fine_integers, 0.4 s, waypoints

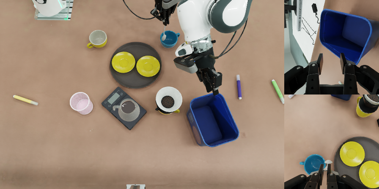R 273 125 254, 25 18 -95, 60 -80 0, 11. L 599 297 264, 65 37 -67, -58 -33 -75, 38. Camera 880 28 1038, -32 -1 -95, -1 100 0
27280,12488,25395,-28643,-9476,-4452,1113,59895,29693,26357,-20408,11841,-5299,3770

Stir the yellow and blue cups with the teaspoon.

29753,7591,26155,-28918,-8839,-4489,0,59905,29692,26361,-20406,11841,-5303,3759
